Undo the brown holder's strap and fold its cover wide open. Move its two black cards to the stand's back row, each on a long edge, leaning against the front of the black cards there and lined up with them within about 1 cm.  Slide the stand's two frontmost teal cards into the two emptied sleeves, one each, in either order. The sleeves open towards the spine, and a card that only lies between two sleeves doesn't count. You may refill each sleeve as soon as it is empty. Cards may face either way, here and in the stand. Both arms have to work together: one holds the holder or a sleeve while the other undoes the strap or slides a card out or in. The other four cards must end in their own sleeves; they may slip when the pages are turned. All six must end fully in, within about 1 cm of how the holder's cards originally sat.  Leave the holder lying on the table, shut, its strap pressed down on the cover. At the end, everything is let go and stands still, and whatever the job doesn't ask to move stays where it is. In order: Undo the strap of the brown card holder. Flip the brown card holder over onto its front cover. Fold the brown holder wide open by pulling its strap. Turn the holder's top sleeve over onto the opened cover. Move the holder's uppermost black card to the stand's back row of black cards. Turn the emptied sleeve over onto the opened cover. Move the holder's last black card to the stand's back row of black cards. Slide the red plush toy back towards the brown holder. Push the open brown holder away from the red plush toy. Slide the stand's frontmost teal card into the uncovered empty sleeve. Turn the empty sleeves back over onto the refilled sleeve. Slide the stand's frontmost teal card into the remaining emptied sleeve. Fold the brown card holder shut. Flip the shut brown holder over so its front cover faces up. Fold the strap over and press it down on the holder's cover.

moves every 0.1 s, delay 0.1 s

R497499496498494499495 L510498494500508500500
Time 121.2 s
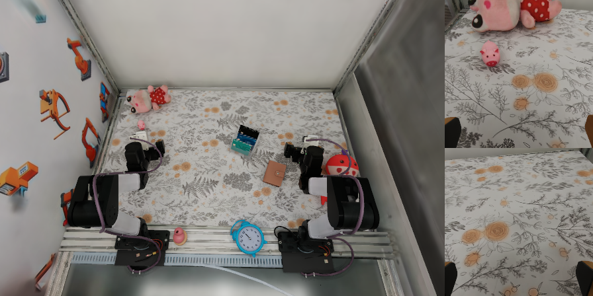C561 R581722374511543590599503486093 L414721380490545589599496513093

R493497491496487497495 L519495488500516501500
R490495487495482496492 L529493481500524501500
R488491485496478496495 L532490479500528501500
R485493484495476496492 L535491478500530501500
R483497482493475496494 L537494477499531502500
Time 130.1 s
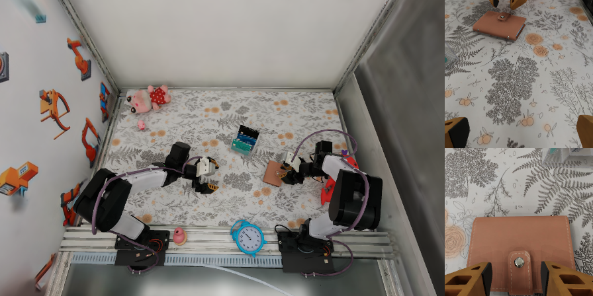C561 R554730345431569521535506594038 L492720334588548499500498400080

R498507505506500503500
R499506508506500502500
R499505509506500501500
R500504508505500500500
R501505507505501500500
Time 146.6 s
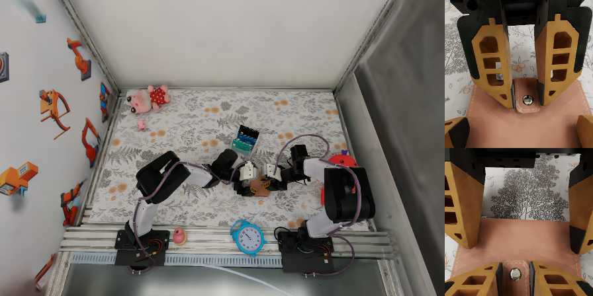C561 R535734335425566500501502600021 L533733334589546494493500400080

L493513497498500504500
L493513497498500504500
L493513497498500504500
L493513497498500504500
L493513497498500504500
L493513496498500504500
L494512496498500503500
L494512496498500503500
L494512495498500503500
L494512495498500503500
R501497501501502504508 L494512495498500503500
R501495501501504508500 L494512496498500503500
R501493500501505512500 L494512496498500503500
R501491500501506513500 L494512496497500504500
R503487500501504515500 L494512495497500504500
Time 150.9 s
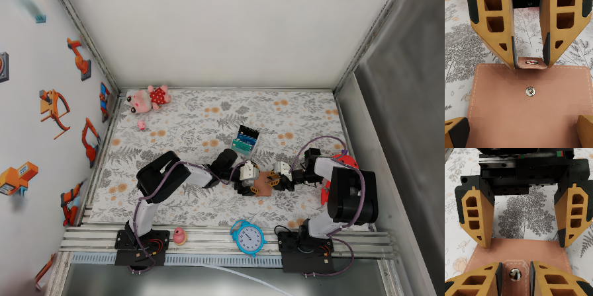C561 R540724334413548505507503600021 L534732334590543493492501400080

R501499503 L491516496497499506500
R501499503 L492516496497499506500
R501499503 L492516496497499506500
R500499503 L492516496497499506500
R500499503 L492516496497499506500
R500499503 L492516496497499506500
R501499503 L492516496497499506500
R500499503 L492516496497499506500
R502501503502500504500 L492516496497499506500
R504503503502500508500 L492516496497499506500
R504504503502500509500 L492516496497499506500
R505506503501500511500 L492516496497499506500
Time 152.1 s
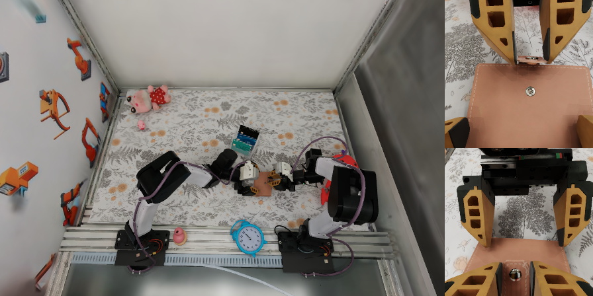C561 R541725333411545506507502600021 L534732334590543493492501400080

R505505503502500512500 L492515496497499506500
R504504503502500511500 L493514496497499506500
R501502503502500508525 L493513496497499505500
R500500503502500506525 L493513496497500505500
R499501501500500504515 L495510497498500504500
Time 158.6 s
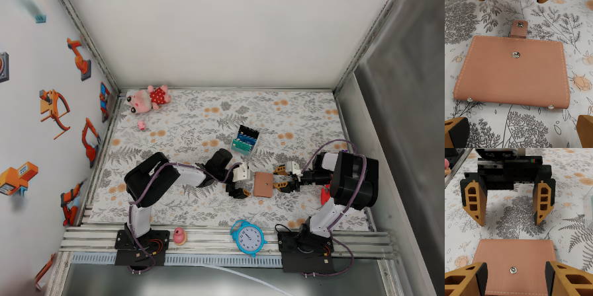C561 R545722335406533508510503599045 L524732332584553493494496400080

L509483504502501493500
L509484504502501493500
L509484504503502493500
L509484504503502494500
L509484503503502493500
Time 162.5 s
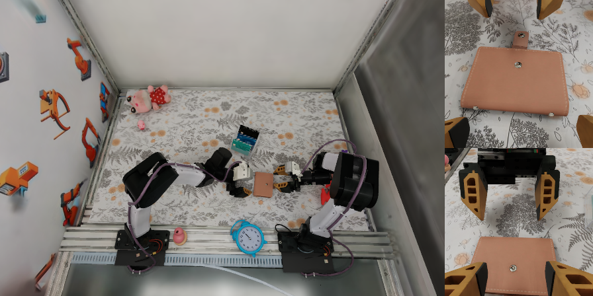C561 R545722334407535508509502600045 L525731332585552492494496400080

R497501503491512493540 L488492499487496497513
R497502504487518489529 L483488498481495495508
R496505506483520488509 L482485496478495494500
R498509510480522488505 L484483494477495493500
R499511512479524488500 L484483493477495492500
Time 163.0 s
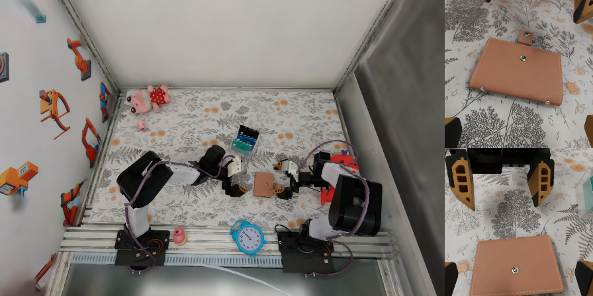C561 R544721334414547519526508596092 L519728333587548490502476403092

R500511512479525487500 L485482493477495491500
R500510512480526487500 L485481494477495491500
R501509513481526487500 L485480495477495491500
R502510512482527487500 L485479495477495491500
R503510512482527486500 L485480495477496491500
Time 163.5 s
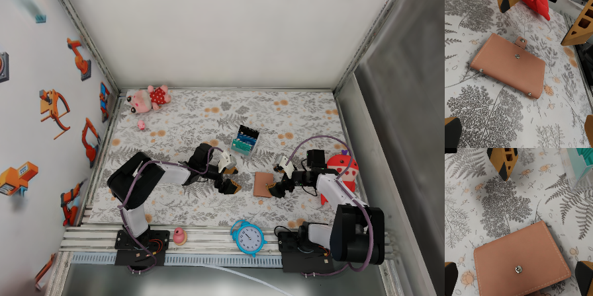C561 R542722336428564525551524583092 L511723333592538487509448415092

R503509512483528485500 L485480495477496491500
R504507514484528485500 L485480495478496491500
R504503517486528485500 L484480495478496491500
R505499519487528485500 L484479495478496491500
R505500517487528485500 L484479496478495491500
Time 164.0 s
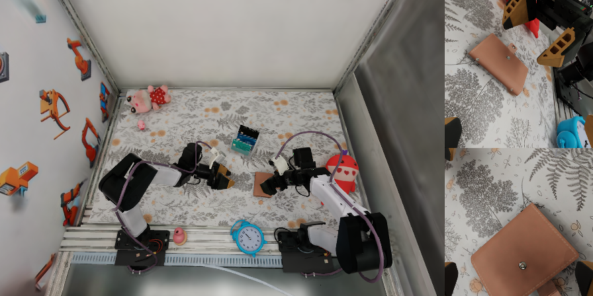C561 R541725336447581526574529561092 L504718333595527486512425435092

R505503514485528484500 L484479496478495491500
R505506512484528484500 L484479497479495491500
R505506511485528484500 L484479497479496491500
R506505511485528483500 L484479497479496491500
R506505510486527483500 L484479497479496492500
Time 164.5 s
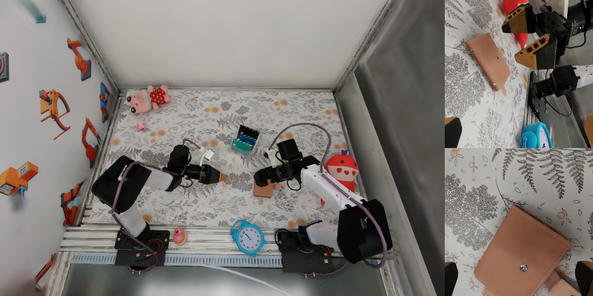C561 R539725338467592519591526533092 L497712333598516489511408462092

R505505510486527483500 L484479497479495492500
R506505508487525484500 L484479497481496492500
R506505507488523485500 L486482497484496493500
R506505505490519486500 L489484498487497494500
R506505503493514489500 L493487498492498495500
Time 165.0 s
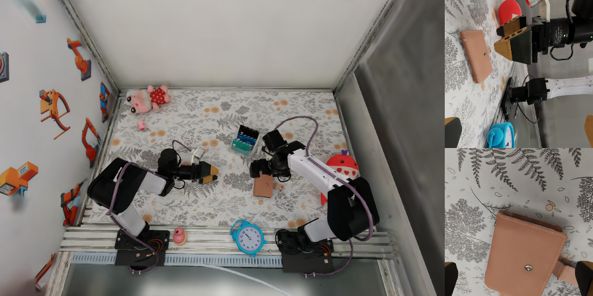C561 R539725341484598509599515505092 L491707334600507494506401488092

R506505503494512490500 L494489498493499496500
R505504503495511490500 L494491498493499496500
R503504505495511489500 L492491498493498496500
R502504505494510489500 L492491498493498496500
R503505505494510490500 L492492498493498497500
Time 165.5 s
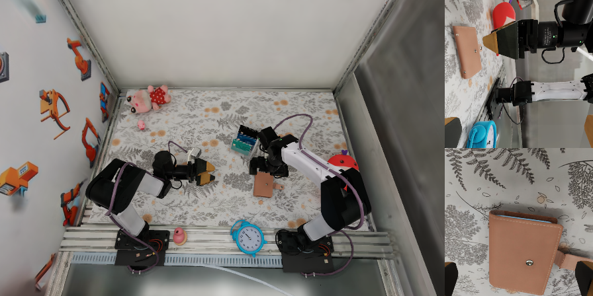C561 R539725341491600502599509493092 L488704334600503496503400499092

R505505504496508491500 L495494499496499498500
R506505502498505492500 L497496498
R505504502499503493500 L499497498
R504504504500502494500 L499498498
R503504505500502495500 L499499499
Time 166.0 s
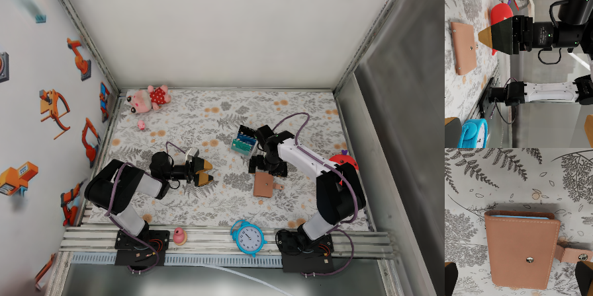C561 R539725341494600498599505487092 L487703334600502497502400505092

R503505505501501495500 L499499498
R503505505501501495500
R503505505501501495500
R503505505501501495500
R503505505501501495500
R503505505501501495500
R503504505501501495500
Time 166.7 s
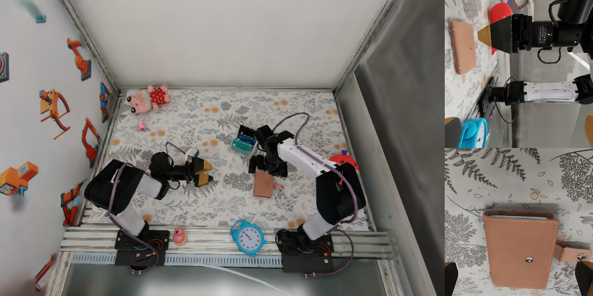C561 R539726341496600498599503487092 L487703333600501497501400504092

R502502505501501497500
R501500504
R500499503
R500500503
R500500503
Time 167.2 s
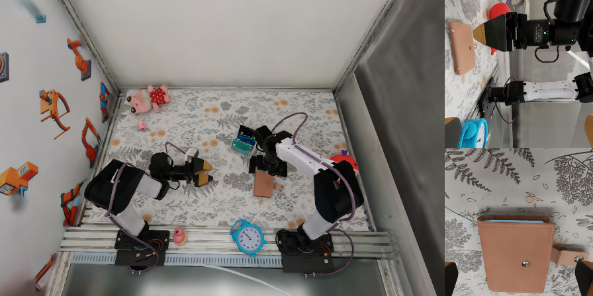C561 R540726342499600499599501486092 L487703333600501497501400503092

R499499503
R499499503
R499499503
R500500502
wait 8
R499506500
R498510499
R498514499
R499516497
R501517495
R501516494
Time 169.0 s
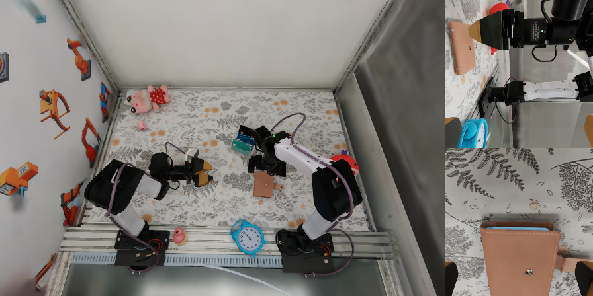C561 R539729342499600499599501486092 L487703333600501497501400503092

R500515495
R500516495
R501513495
R502510495
R502508496
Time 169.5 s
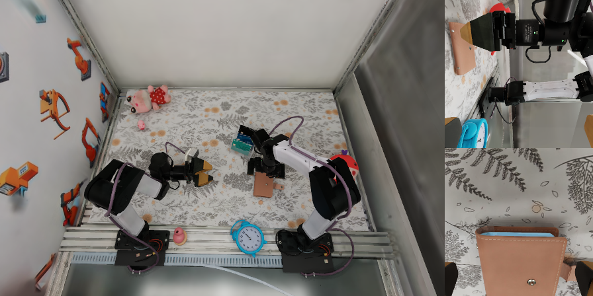C561 R539732342499600500599501486092 L487703333600501497501400503092

R502507495
R502507495
R502507494
R503507494
R503507494
R502507494
R502507494
R503507494
R503507494
R503507494
R503507494
R503507494
R502505495
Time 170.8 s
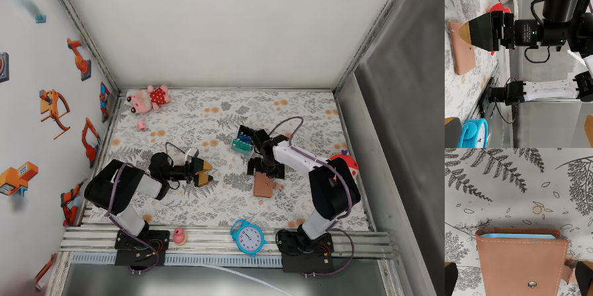C561 R539733341499600499599501486092 L487703333600501497501400503092

R500502498
hold
hold
R500507500
R500511499
R500514499
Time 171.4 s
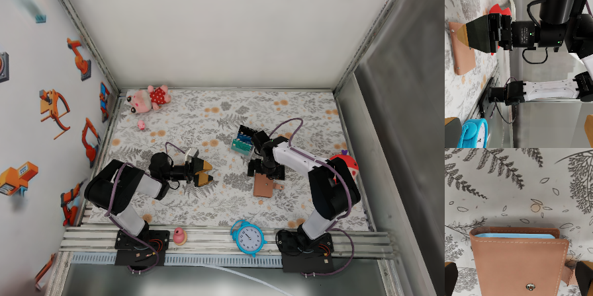C561 R539735341499600499599501486092 L487703333600501497501400503092

R500512500
R499508502
R499507502
R499508501
R500509500
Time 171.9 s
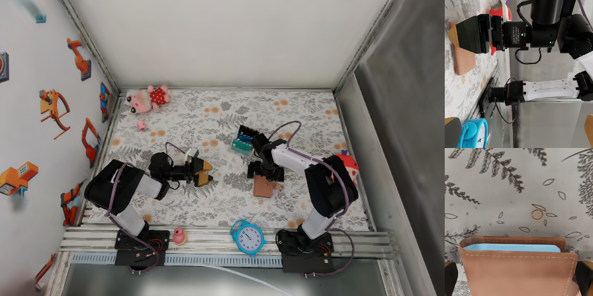C561 R539738341499600499599501486092 L487703333600501497501400503092

R500509500
R499506501
R500505500
R500505499
R500505499
R500505499
R500505499
R500505499
R500505499
R500505499
R500505499
R500505499
R500505499
R500505499
R500505499499500500495
R500505499499500500495
R500505499499500500492
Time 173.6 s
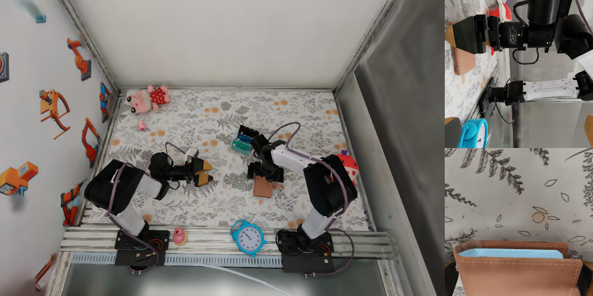C561 R539739341499600499599501486089 L487703333600501497501400503092

R500505499499500500492
R500505499499500500492
R500505498499500500492
R500505498499500500492
R501505497498500500492
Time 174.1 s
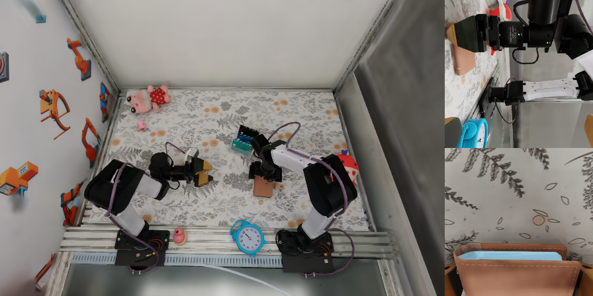C561 R539739341499600500599501486078 L487703333600501497501400503092

R500505497498500500495
R501505497498500500495
R501505497498500500506
R501505497
R501505497
R500505497
R500505497
R501505497
R501505497
R501505497
R501505497
R501505497
R501505497
R501505497
R500505497
R501500497499499508500
R502495497500499517500
R501491496501499524500
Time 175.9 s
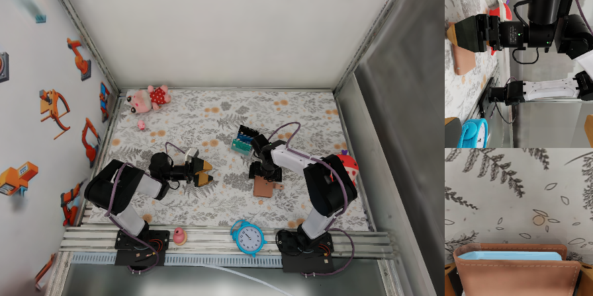C561 R539739341496600501599504486078 L487703333600501497501400503092

R501487497502499529500
R494483498502497530500
R488478498502496530500
R483474499503496530500
R478469500504496532500
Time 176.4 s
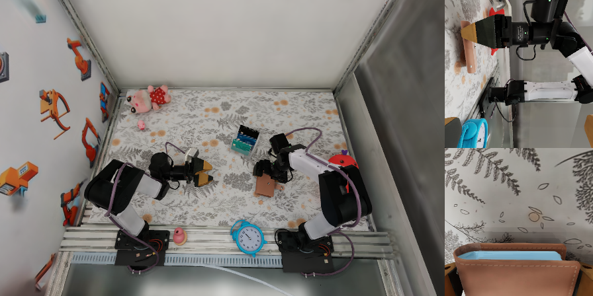C561 R540736341466594504592534483078 L487703333600501497501400503092

R474463501505496535500
R472458504507496536500
R467456508509496537500
R461454510509495537500
R457453511509494538500
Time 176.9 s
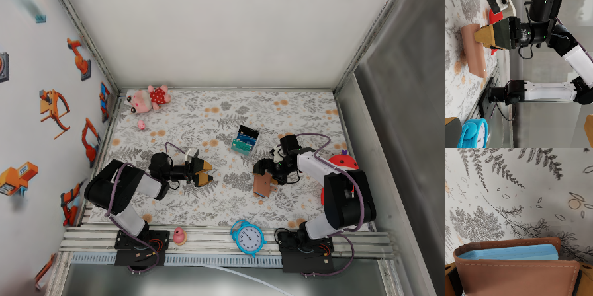C561 R533731340437578504576562483078 L487703333600501497501400503092

R456452513509495538500
R457453511508495538500
R457454510506495537500
R456454509506493537500
R456453509506493537500
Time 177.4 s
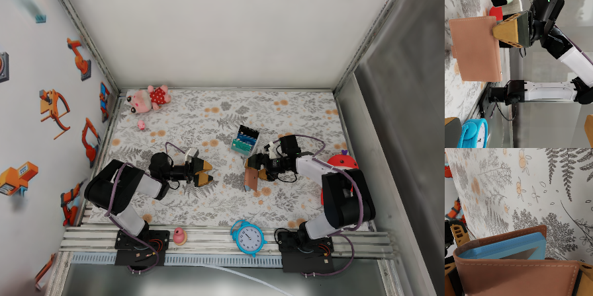C561 R520723344415552508551585487078 L487703333600501497501400503092

R458451509507493538500
R460448509508493538500
R461443510510492538500
R462439510512491538500
R471443506513492531500
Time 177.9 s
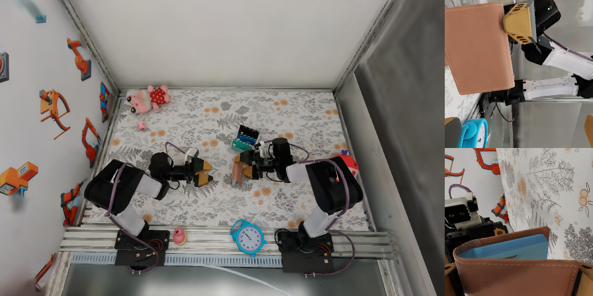C561 R507718349403522509520597485078 L487703333600501497501400503092

R480449500513492524500
R488455495513492518500
R495461493513493512500
R498469493511494508500
R499477493509494506500
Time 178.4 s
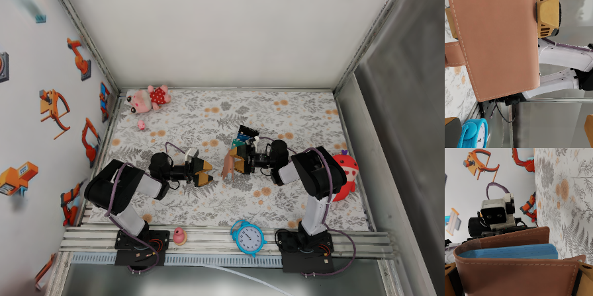C561 R502711351400505507504599490078 L487703333600501497501400503092

R499481494509495505500
R499483494509495504500
R499485494508495503500
R499486494507495503500
R499486494507495503500
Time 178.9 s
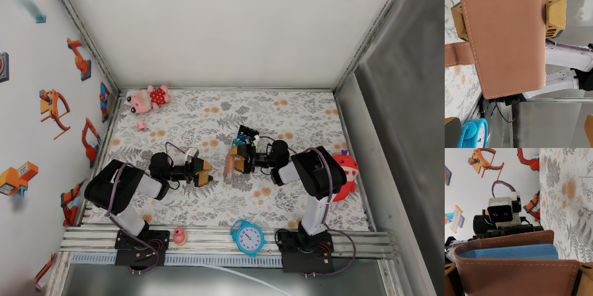C561 R502709351400503507502600491078 L487703333600501497501400503092

R499486494507495503500
R499486495508496503500
R499486495508496503500
R499486495508496503500
R499486495508496503500
R499486495508496503500
R500487495507496503500
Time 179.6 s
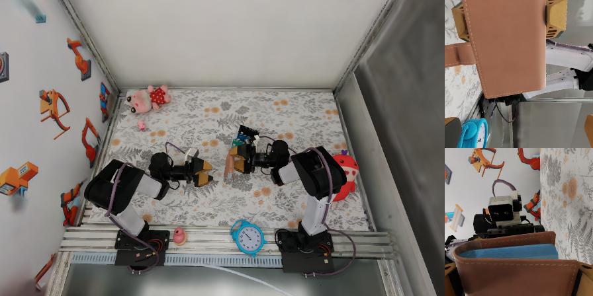C561 R502709350400502506502600493078 L487703333600501497501400503092

R500489497506497502500
R500491498504498502500
R500493500503499501500
R500493500
R500494501
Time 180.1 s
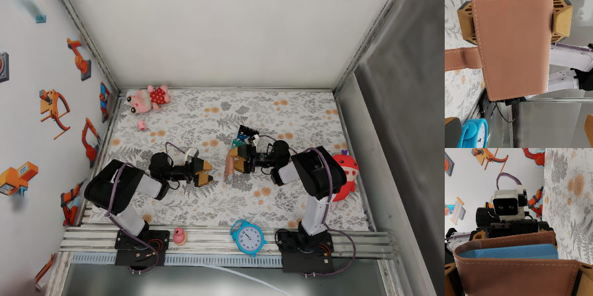C561 R502707349400501503501600496078 L487703333600501497501400503092

R500494501
R500494501
R500494501
R500494501
R500494501
R500494501
R500494501
R500494501
R500494501
R500496501
R499497501
R499498502
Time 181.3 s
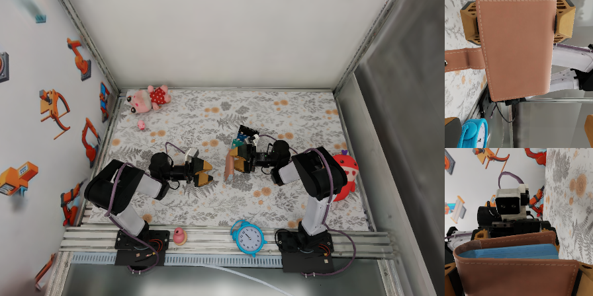C561 R502706349400500503500600497078 L487703333600501497501400503092

R500498502
R500498502
R500498502
R499498502
R499498502
R499498502 L508500501500499501500
R499498502 L514500501500499502500
R499498502 L517499501500499503500
R500498502 L514497503
L513496506502498502500
L512496507502497502500
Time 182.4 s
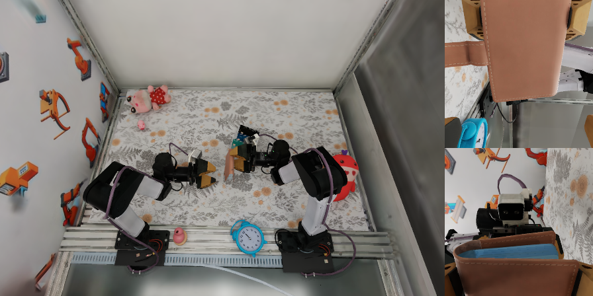C561 R501706349400500503500600497078 L490704332600504497504400506092

L514496506502498502500
L514494506503498501500
L514494507503498501500
L513494506503499501500
L510494506503499501500
